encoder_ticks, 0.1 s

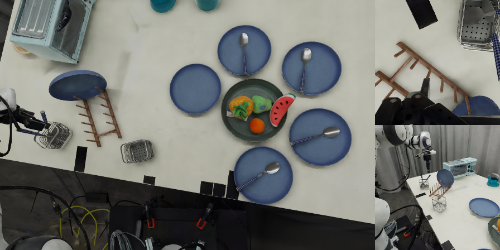R joints 42 33 -5 -77 3 107 67, 547 436 213, -6 -4 -100, 51 86 -7, 81. Camera 421 -205 926, 13 15 -98, -2 -99 -15
2527,2426,1991,1170,2083,3262,2812,81

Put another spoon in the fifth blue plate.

2548,2459,1992,1225,2088,3266,2875,80
